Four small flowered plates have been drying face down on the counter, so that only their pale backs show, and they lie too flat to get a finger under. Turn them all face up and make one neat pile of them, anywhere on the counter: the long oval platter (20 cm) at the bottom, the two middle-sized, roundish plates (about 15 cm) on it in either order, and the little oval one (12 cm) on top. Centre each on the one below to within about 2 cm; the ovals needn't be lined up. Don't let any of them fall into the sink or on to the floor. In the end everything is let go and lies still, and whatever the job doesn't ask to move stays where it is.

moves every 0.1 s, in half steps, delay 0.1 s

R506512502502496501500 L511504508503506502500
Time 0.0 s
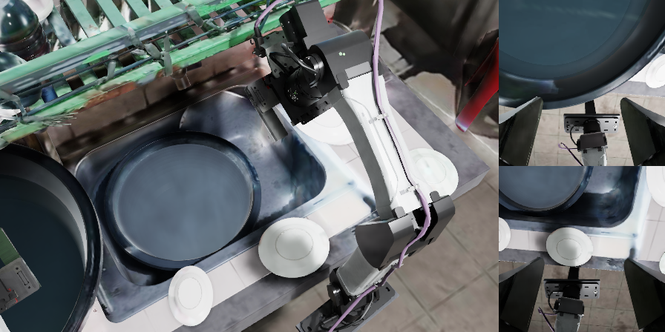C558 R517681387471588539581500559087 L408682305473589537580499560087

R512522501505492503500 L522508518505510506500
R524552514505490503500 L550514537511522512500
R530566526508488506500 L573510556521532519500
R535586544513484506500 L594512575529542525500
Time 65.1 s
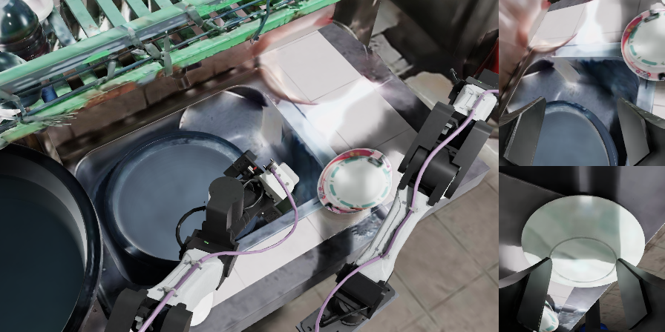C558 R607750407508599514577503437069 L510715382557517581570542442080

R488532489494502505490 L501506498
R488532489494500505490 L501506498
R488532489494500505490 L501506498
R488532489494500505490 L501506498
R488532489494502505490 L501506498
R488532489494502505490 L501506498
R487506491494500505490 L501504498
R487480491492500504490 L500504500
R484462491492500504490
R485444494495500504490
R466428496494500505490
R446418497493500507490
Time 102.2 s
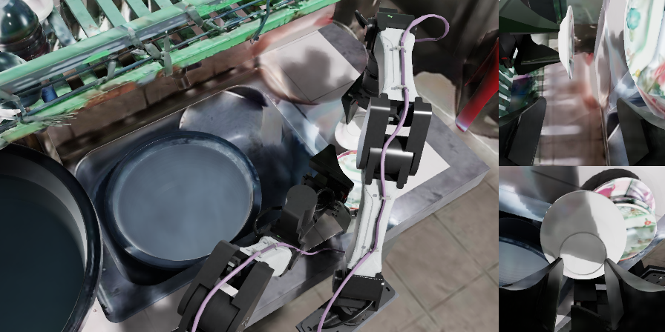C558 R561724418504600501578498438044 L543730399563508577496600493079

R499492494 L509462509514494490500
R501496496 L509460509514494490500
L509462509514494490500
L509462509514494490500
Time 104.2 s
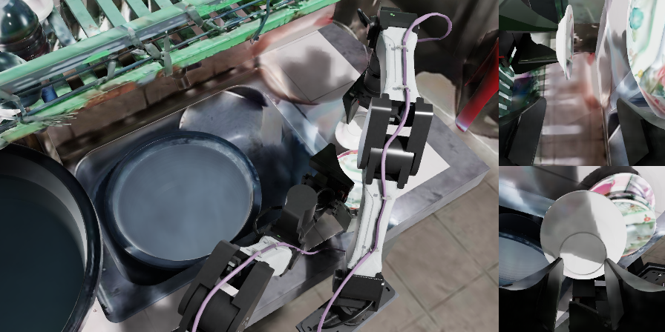C558 R560723417502600500579499438044 L543729400563506577497600495079

L507470505510496492500
L508472503510496492500
L507474505509496494500
L507474505509496494500
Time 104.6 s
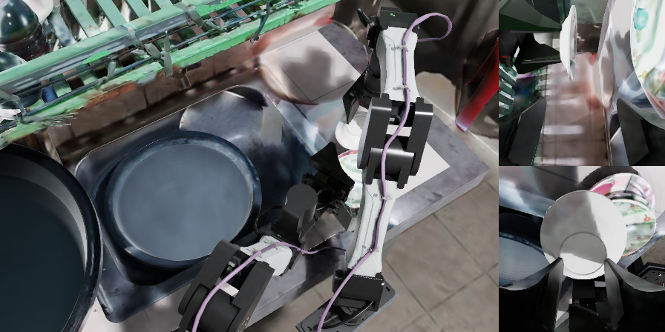C558 R560723417502600500579499438044 L544729400563506577497600495079

L511474508509496494500
L517472514509496494500
L527472528509496494500
L534478536508496496500
L537486541504496498500
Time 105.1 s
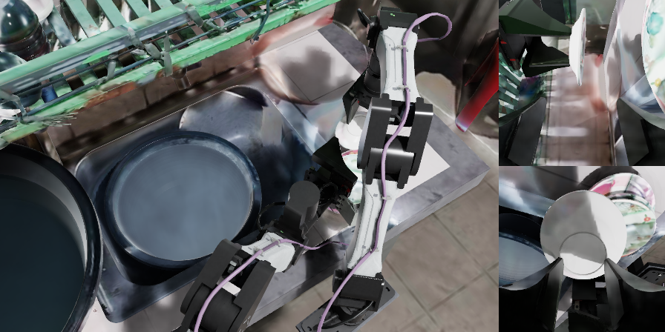C558 R560723417502600500579499438044 L546726403563501577499600499079

L539498542
L532504535496496502500
L524508524496494502500
L514510512496494502500
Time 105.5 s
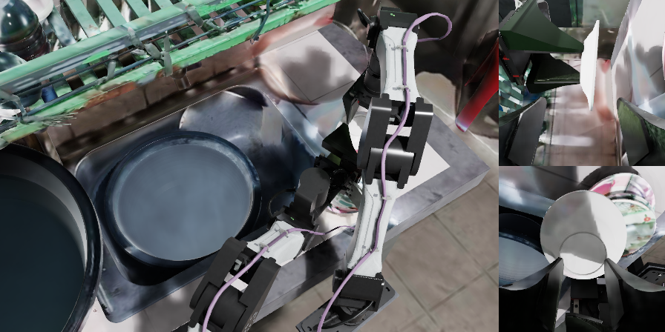C558 R560723417502600500579499438044 L551723410563499578500600501079

L510508507
L508506503
L506502502
L506500502
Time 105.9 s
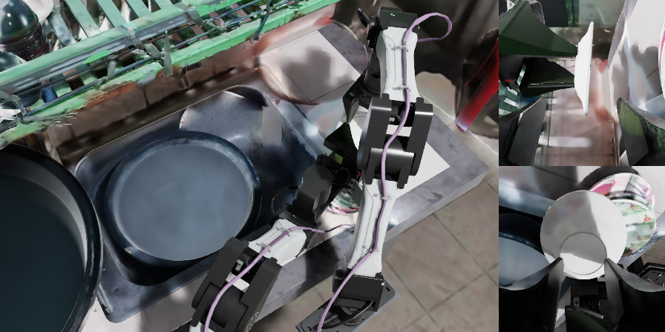C558 R560723417502600500579499438044 L551725410563501578500600499079

L506498502
L506498502
L506498502
L506498502
L506498502
L506500502
L504500501
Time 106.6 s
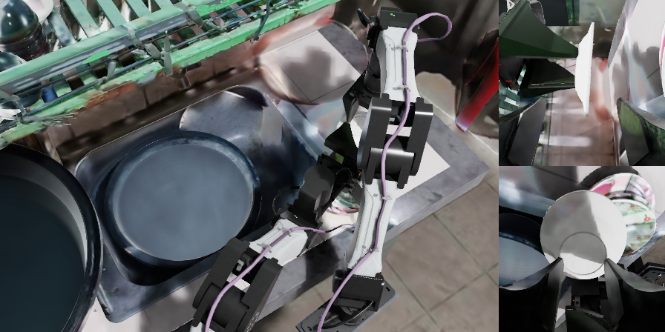C558 R560723417502600500579499438044 L552724410562500579500600500079

hold
hold
hold
hold
